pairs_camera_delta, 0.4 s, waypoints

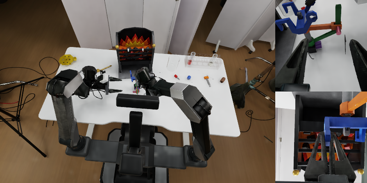R 35 -78 921, -14 -35 93, -98 15 -9, 7. L -103 -35 904, 98 4 21, 5 93 -37, 60. Camera 902, 1 -50 -87

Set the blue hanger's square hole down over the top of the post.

R: position x=+1 y=+2 z=+6 rotation rx=+0.3 ry=-0.4 rz=+0.7 grip=-7 | L: position x=+0 y=+1 z=+1 rotation rx=-0.3 ry=-0.1 rz=+0.0 grip=+1
